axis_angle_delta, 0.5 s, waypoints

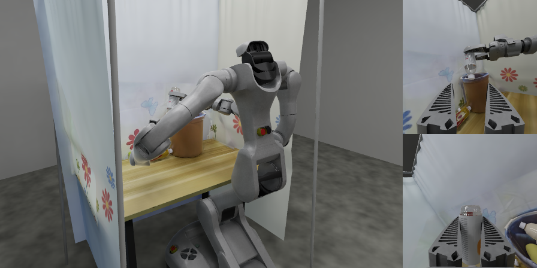R 440 54 433, 87 48 6, 44 -73 -53, 64. L 321 185 313, 72 -70 4, -68 -71 -17, 98. Base. Camera -1076 865 820, 78 -52 -34, -55 -83 0

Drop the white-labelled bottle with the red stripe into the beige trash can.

right position: 5.5 -8.2 4.8; rotation: -0.93 -0.09 -0.36 20.1; gripper: 5.7
left position: -0.9 0.9 -0.3; rotation: -0.97 0.15 0.20 0.3; gripper: 10.0
base: 0.0 0.0 0.0
